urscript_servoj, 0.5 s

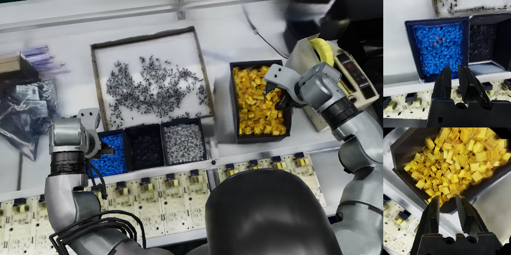R joints -81 -51 53 29 17 60 65, 362 -198 145, 19 18 -97, 73 -68 2, 24. L joints -70 62 -34 33 -48 90 -26, 302 277 115, 15 -13 -98, -8 -99 12, 12. Camera 64 81 798, 37 -5 -93, -13 -99 0
servoj([-1.4200, -0.8855, 0.9228, 0.5069, 0.2938, 1.0513, 1.1374]) # right
rq_move(181) # right
servoj([-1.2277, 1.0814, -0.5882, 0.5800, -0.8341, 1.5646, -0.4557]) # left
rq_move(218) # left

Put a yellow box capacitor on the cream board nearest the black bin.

servoj([-1.3736, -0.7899, 0.9642, 0.7075, 0.1950, 0.6079, 1.0635]) # right
rq_move(184) # right
servoj([-1.1667, 0.9320, -0.4765, 0.7708, -0.8923, 1.4237, -0.1020]) # left
rq_move(229) # left
